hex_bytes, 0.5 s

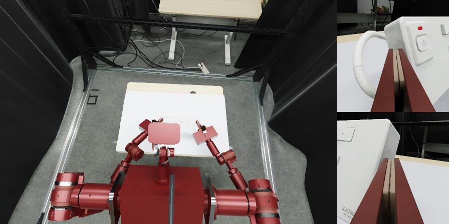R 193 1159 464, -41 10 91, 91 5 40, 0. L -49 1149 478, 64 24 73, 77 -19 -61, 0. Camera 1296, 0 91 42, 100 0 0

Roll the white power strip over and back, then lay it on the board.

6FE9198197BE5C9901FFF71584093A7FE60168CFFF
